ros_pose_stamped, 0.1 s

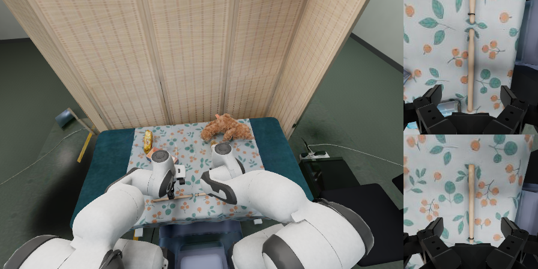R 333 -124 153, 0 0 -100, -100 -7 0, 85. L 316 128 151, -1 0 -100, -100 -8 0, 85. Camera -77 -27 1094, 62 -2 -78, -6 -100 -2
right_pose: {position: {x: 0.3333, y: -0.1242, z: 0.1529}, orientation: {x: -0.733, y: 0.680, z: -0.001, w: 0.000}}
right_gripper: {position: 0.0847}
left_pose: {position: {x: 0.3160, y: 0.1284, z: 0.1511}, orientation: {x: 0.734, y: -0.679, z: -0.003, w: 0.000}}
left_gripper: {position: 0.0848}

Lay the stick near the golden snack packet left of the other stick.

finished: true
